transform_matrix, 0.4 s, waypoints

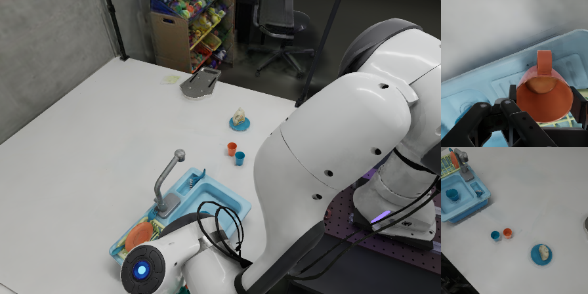R 468 406 147, 6 -22 -97, 65 75 -12, 57. Camera 299 539 884, 24 -60 -76, -93 -38 0
matrix: -0.755 0.653 0.063 0.468 0.628 0.747 -0.217 0.406 -0.189 -0.124 -0.974 0.147; gripper: 0.057

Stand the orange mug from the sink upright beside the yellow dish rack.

matrix: -0.757 0.650 0.068 0.474 0.628 0.752 -0.201 0.414 -0.181 -0.109 -0.977 0.138; gripper: 0.017
